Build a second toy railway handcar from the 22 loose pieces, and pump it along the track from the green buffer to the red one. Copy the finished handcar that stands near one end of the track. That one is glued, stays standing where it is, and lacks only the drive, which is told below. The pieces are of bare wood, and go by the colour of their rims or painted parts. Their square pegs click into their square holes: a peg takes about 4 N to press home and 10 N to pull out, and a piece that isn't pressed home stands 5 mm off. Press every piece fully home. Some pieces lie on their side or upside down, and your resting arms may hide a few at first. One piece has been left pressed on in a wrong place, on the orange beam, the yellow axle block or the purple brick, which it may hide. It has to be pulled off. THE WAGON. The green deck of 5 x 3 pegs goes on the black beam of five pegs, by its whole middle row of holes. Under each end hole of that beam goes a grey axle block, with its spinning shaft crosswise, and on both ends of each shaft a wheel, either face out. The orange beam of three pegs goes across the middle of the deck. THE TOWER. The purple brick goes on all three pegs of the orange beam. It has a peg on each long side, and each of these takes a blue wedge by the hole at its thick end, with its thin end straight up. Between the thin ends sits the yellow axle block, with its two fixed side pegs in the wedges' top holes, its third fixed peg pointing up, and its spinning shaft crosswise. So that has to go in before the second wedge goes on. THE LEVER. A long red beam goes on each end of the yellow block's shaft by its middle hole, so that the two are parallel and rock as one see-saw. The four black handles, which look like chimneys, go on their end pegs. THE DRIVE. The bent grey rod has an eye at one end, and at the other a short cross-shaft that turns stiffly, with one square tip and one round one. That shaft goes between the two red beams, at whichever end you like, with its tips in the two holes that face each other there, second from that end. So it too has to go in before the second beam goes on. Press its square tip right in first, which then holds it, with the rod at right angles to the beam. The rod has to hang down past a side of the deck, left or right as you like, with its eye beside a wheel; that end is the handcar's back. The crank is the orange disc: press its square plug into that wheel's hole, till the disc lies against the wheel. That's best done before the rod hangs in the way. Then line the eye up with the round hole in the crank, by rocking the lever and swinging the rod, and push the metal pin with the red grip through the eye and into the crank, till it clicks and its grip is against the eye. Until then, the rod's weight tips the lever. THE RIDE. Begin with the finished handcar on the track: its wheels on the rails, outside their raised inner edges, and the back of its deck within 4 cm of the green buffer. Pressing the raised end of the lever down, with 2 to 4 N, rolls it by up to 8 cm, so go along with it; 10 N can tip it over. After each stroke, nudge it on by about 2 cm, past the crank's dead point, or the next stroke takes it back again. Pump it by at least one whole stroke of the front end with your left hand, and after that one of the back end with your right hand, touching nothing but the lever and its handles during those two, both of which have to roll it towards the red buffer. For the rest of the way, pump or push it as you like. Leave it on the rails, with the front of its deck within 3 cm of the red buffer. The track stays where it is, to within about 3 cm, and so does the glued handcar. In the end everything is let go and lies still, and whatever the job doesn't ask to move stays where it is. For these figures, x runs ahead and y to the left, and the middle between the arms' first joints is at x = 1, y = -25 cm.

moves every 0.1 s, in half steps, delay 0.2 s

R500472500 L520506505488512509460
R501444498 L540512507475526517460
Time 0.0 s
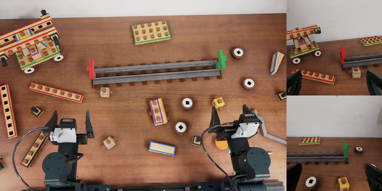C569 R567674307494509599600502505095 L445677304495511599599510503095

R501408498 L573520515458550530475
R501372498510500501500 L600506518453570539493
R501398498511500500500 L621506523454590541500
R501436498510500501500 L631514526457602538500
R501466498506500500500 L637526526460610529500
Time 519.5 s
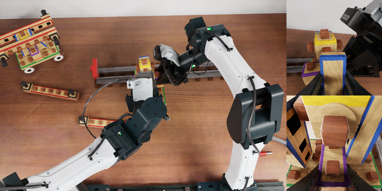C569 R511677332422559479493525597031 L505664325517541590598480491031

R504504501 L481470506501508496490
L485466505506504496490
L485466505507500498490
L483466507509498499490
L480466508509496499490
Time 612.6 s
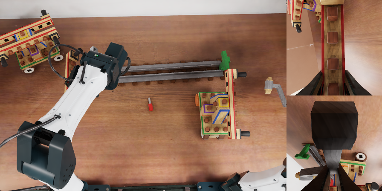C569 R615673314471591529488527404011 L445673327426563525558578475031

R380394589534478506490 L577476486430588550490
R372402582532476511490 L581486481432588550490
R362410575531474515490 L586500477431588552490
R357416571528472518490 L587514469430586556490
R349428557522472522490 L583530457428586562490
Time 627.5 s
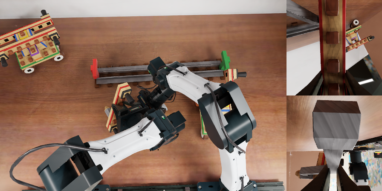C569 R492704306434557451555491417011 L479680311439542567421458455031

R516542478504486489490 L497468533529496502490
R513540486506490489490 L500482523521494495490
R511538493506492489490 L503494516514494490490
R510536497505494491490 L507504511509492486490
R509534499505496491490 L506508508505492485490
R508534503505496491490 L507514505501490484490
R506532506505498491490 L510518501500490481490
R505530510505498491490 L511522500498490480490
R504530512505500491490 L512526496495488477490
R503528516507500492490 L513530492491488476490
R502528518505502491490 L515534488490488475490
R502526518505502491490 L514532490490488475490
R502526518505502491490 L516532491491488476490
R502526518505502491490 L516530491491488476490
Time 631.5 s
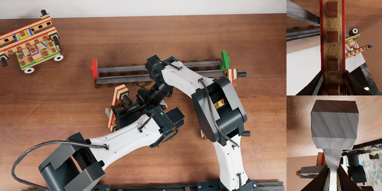C569 R493707308440559446559488420011 L478684311438548562422464449031

R515504452497494497490 L500432536536512525490
R514502458503490499490 L499430538536514523490
R519504464502480494490 L499430538536512523490
R522506467498474489490 L500430536536512523490
R521506469500470489490 L498430535534512523490
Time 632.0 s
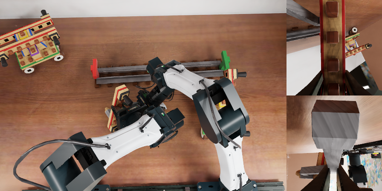C569 R493708307437558448558490419011 L478684311438547563422463450031

R518510466493476489490 L494432536534510523490
R519510458486484485490 L494434536534510523490
R515512457493488491490 L494434536534510523490
R511514457498492499490 L494434534533510522490
R511514455496492499490 L494434534533510522490
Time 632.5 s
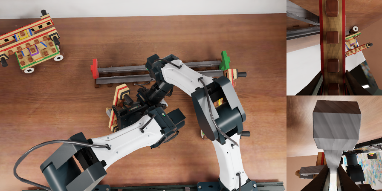C569 R494706308442560444561486422011 L479683311438546563422464450031

R516510455496490492490 L499436534533512522490
R518508455498488489490 L500436532533512522490
R518508455498488489490 L500434532533512522490
R518508455498488487490 L500434532533512522490
R518506455498488487490 L500436532533512522490
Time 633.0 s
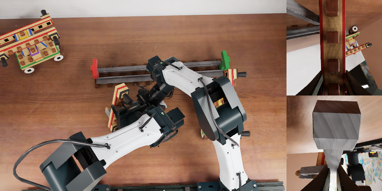C569 R493707308438557445560489421011 L478683311437546563422463449031

R519506458498488487490 L500436532533512522490
R519506458498488487490 L500434532533512522490
R521508452498486487490 L498426535538512526490
R522510448498484487490 L497420539541514529490
R523510447498482487490 L496416541543514530490
R524510445498480487490 L496410543546514533490
R527512442499480485490 L494404547550516534490
R527512440499478485490 L494400549553516537490
R528514438499478485490 L494398549553516537490
R528514438499478485490 L492400546551514537490
R527516435499478485490 L492400546551514537490
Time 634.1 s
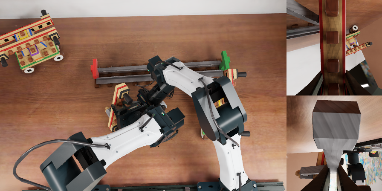C569 R493707308438556446559489420011 L478683312438545564422463450031

R529516436499476485490 L494400547551514535490
R529518436498476482490 L494402547550514534490
R528518438500476483490 L494404547550514534490
R527518440500476483490 L494404547550514534490
R527518440501476484490 L494404547550514534490
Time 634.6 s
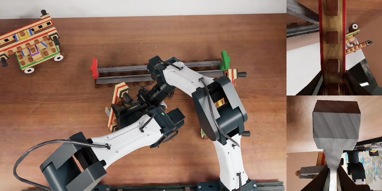C569 R493706307437555445559488420011 L478682312437544564422462450031

R527520440501476484490 L492404546550514534490
R527520440501476484490 L492406546550514532490
R527520440501476484490 L493406544550512532490
R527520440501476484490 L491406544550512532490
R525520439501476484490 L493406544548512532490
R526520437502476482490 L493406544548512534490
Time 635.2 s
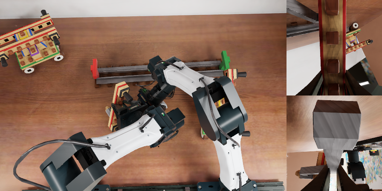C569 R493706308437555445559488420011 L478682312438543565422463450031

R526520437502476482490 L493406544548512534490
R517514457501484484490 L499442527528508516490
R510510478503494486490 L507478509510506501490
R503504491502500488490 L513502494494502492490
R497500503501506490490 L519524477481500481490
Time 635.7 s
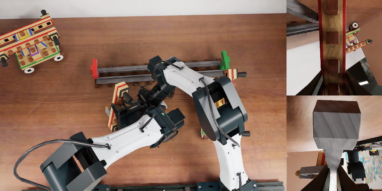C569 R493706308437555445559488420011 L478682312437543565422463450031

R497498501501504492490 L520520479483500483490
R501494498500504494490 L517514483486502485490
R500492500499504496490 L519510483489502488490
R500490500499504496490 L518508485491502488490
R500488500 L518506485491504488490
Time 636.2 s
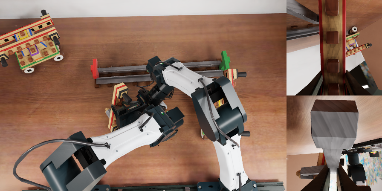C569 R493708307439557445559487420011 L478684311437547562422463449031

R499488502 L518506485491504488490
R499488502 L518504485493504491490
R497488501 L517504487493504491490
R497488501 L517504487493504491490
R510498491495492490490 L509476505508506503490
R522508480494478481490 L500448523524510517490
R524512472495474483490 L495430532534512524490
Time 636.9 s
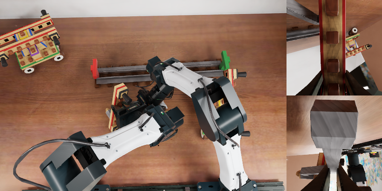C569 R493708307440558445559486420011 L478684311437548562422464449031

R528518463500472489490 L490416541541514533490
R526518456498482489490 L493418538539514533490
R523518451495492485490 L494422536538514530490
R523522453499488491490 L494422536538514530490
R523522457505484493490 L496424537538514530490
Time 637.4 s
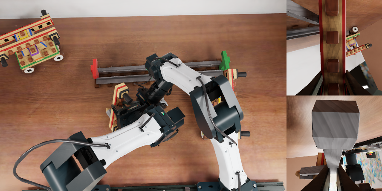C569 R493707308442558443561485422011 L478683311437546563422464449031

R530524464503472486490 L496424537538514530490
R536524468501462479490 L496424537537514528490
R537524466496466475490 L496426537537514528490
R535526461493474477490 L492428535534512529490
R528528457498482482490 L492428535534512529490
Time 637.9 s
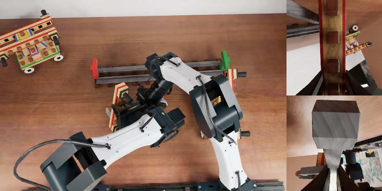C569 R494706308445558440564483425011 L479682312438545564422464449031

R524530455501486490490 L493428533534512529490
R524530455502486488490 L493428533534512529490
R530526455500484483490 L497428533535514527490
R533524459501482479490 L497428533536514525490
R533524459503482480490 L497428533536514525490
